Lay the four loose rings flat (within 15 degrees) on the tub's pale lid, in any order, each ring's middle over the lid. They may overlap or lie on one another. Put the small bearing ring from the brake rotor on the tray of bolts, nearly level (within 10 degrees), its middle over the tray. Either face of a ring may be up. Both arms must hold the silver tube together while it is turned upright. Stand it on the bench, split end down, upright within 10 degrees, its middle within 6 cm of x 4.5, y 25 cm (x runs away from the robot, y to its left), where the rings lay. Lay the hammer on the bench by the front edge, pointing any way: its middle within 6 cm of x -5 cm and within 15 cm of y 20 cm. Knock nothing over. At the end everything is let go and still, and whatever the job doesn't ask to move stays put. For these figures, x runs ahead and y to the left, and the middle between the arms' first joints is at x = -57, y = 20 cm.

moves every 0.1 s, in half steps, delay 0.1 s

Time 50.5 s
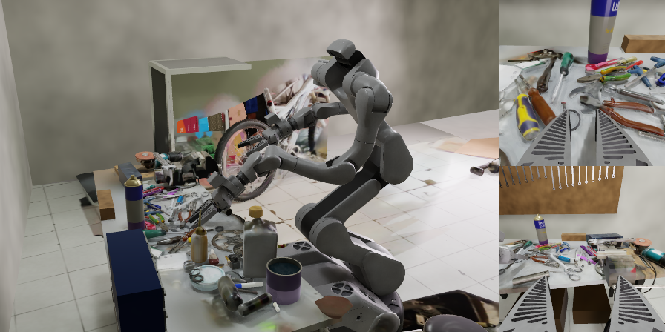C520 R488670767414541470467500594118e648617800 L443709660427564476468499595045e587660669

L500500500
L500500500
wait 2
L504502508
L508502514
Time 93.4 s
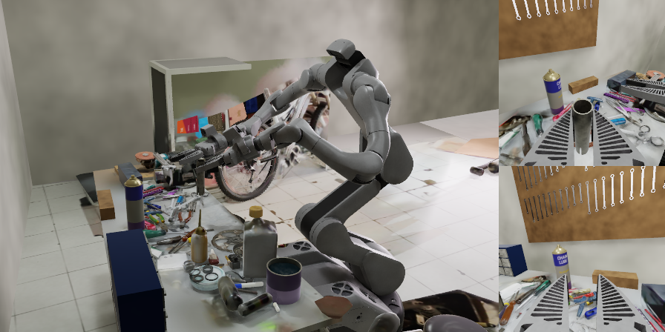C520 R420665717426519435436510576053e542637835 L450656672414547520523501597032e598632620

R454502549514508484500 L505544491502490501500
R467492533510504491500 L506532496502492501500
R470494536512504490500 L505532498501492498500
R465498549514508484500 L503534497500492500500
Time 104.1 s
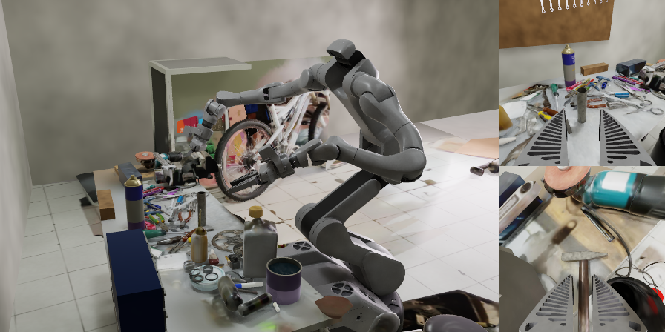C520 R418711806459590485529528591033e534629836 L480672665412546508510502599059e633629622

R502508501
R501508503
R502506501
R502506501
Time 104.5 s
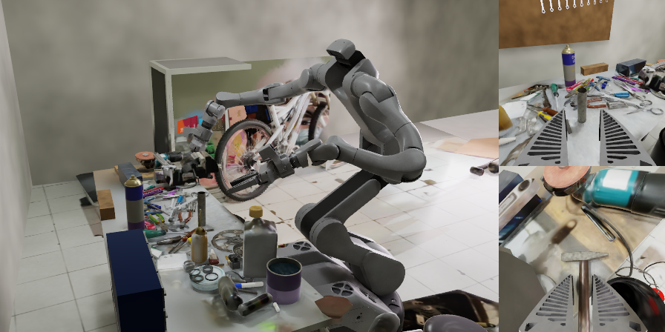C520 R417712805459590485529528591033e533629835 L480672665412546508510502599059e633629622

R501508503
R501508503
R502506501
R502508501
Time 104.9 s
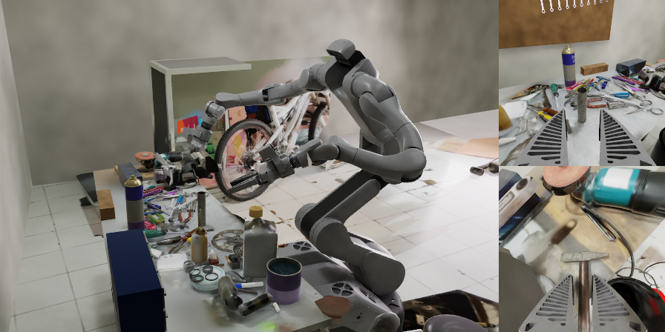C520 R417713805459590485529528591033e533630835 L480672665412546508510502599059e633629622

R502508501
R502508501
R504508501
R500500500
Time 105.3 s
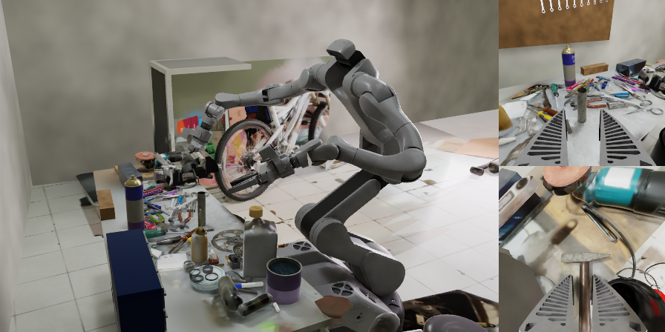C520 R416713805459590485529528591033e532630834 L480672665412546508510502599059e633629622

hold
hold
R505504504
R505504504500500500473
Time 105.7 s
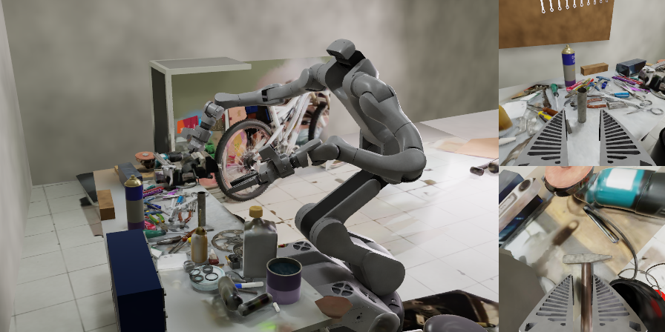C520 R416713805459590485529529591033e532630834 L480672665412546508510502599059e633629622

R503502503500500500473
R499498502500500500488
R499498502500500500488
R499500502500500500488
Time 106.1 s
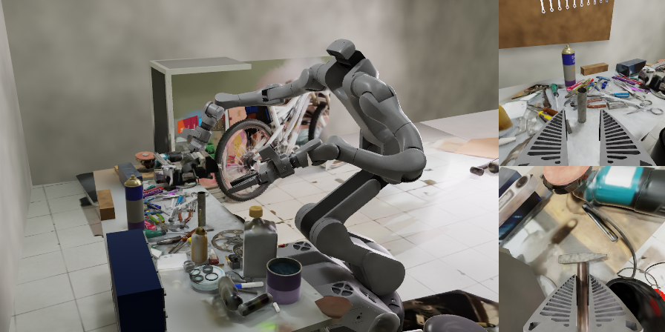C520 R416713805459590485529528591019e532630834 L480672665412546508510502599059e633629622

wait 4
R496496499500492500490
R494492500500484500490
R488484498500474500490
R484478496499466502490
